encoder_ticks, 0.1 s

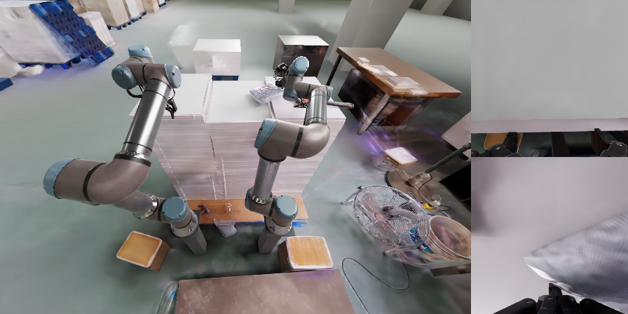R joints 69 -83 83 -134 -75 -15, 720 -341 57, 72 -1 -69, 0 100 -1, 0. L joints 81 -103 81 -68 -90 171, 383 348 52, 0 1 -100, 0 -100 -1, 88. Camera -340 -4 567, 66 -2 -75, -2 -100 1
2828,1104,2994,527,1194,1879,0,2967,876,2964,1275,1026,3999,88

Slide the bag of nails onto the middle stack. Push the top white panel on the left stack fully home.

2845,1080,3022,523,1184,1891,0,2968,878,2963,1273,1026,3999,88
